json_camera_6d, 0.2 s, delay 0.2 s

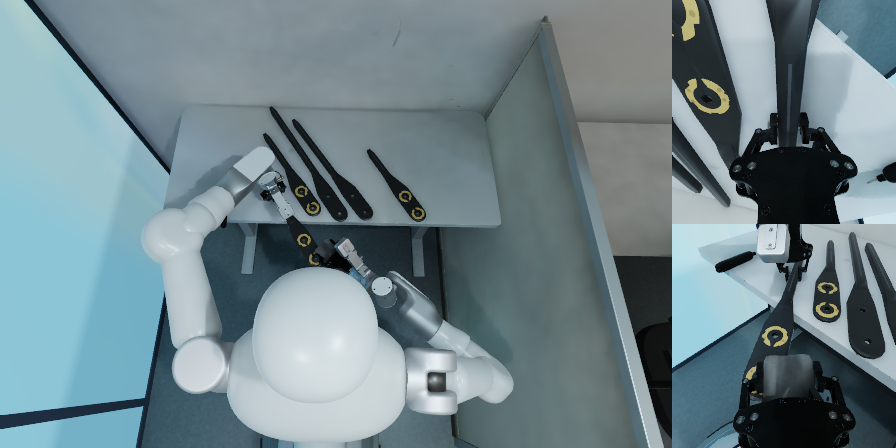R -30 84 1211, -66 -44 61, 70 -65 28, 58. L -211 -99 1316, 3 25 97, -84 53 -11, 24. Camera 1202, 2 -38 -93
{"right": {"position": [-0.030, 0.084, 1.211], "rotation": [-0.277, -0.615, -0.738, 0.702, -0.654, 0.281], "gripper": 0.058}, "left": {"position": [-0.211, -0.099, 1.316], "rotation": [0.537, 0.812, -0.229, -0.843, 0.526, -0.113], "gripper": 0.024}}

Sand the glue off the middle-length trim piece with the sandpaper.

{"right": {"position": [-0.072, 0.102, 1.218], "rotation": [-0.284, -0.593, -0.753, 0.664, -0.688, 0.291], "gripper": 0.040}, "left": {"position": [-0.211, -0.099, 1.316], "rotation": [0.537, 0.812, -0.230, -0.843, 0.525, -0.114], "gripper": 0.011}}
